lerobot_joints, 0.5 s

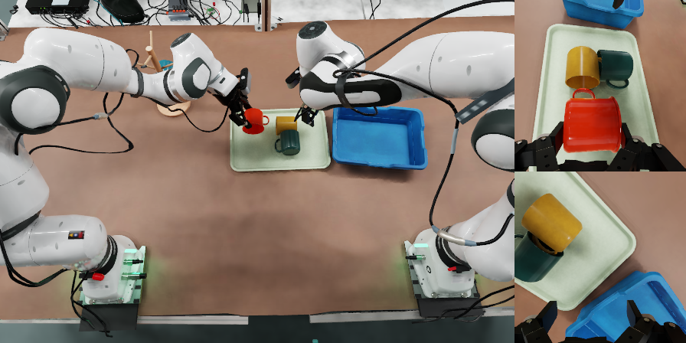R joints 41 20 1 -110 -6 119 1, 437 -169 138, -8 -20 -98, 71 -70 8, 89. L joints 1 32 -41 -117 -21 147 74, 450 71 111, -21 -51 -84, -98 7 20, 71. Camera -116 36 1043, 37 1 -93, -2 -100 -2
{"right_j1.pos": 40.6, "right_j2.pos": 20.2, "right_j3.pos": 1.2, "right_j4.pos": -110.1, "right_j5.pos": -6.3, "right_j6.pos": 118.5, "right_j7.pos": 0.7, "right_grip.pos": 100, "left_j1.pos": 1.4, "left_j2.pos": 31.8, "left_j3.pos": -41.0, "left_j4.pos": -116.5, "left_j5.pos": -20.7, "left_j6.pos": 146.7, "left_j7.pos": 73.9, "left_grip.pos": 79}

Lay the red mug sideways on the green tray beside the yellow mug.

{"right_j1.pos": 43.5, "right_j2.pos": 15.3, "right_j3.pos": -2.7, "right_j4.pos": -117.8, "right_j5.pos": -7.1, "right_j6.pos": 123.1, "right_j7.pos": 27.3, "right_grip.pos": 100, "left_j1.pos": 2.2, "left_j2.pos": 34.4, "left_j3.pos": -41.8, "left_j4.pos": -118.1, "left_j5.pos": -21.4, "left_j6.pos": 150.6, "left_j7.pos": 76.3, "left_grip.pos": 35}
